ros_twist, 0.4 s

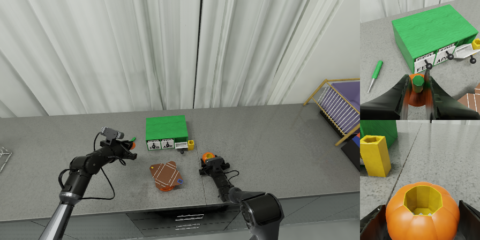R 408 -208 24, 93 18 -31, 19 -98 0, 70. L 383 155 236, 73 -38 -56, -46 -89 0, 11. Camera -50 -27 854, 66 -4 -75, -7 -100 0

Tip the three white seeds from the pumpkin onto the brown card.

right_twist: {linear: {x: 0.005, y: 0.012, z: 0.135}, angular: {x: 0.03, y: -0.15, z: 0.05}}
right_gripper: {position: 0.056}
left_twist: {linear: {x: 0.001, y: -0.002, z: 0.000}, angular: {x: 0.00, y: 0.00, z: 0.00}}
left_gripper: {position: 0.000}
